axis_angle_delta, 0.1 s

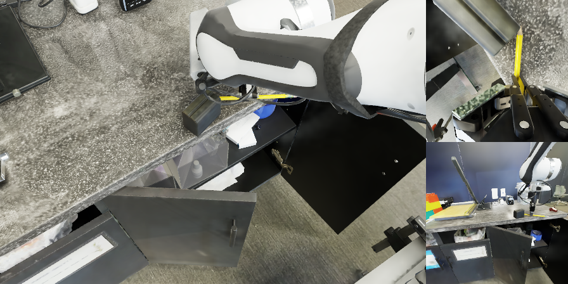R 731 43 18, -4 1 -100, 89 -46 -4, 7. Camera 373 320 679, 40 -23 -89, -50 -87 0

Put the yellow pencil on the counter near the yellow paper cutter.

position: -0.1 0.0 6.4; rotation: 0.20 -0.89 -0.41 0.1; gripper: 0.0
